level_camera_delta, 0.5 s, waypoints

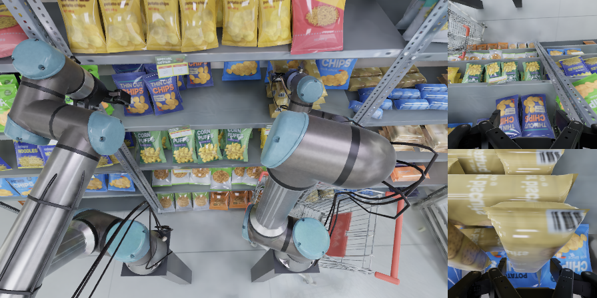R 259 699 814, -5 53 85, -100 0 -5, 70. L -343 569 521, 1 89 45, -100 1 1, 88. Camera 877, 1 85 53, 100 -1 0

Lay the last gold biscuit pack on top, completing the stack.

R530467404485501499517
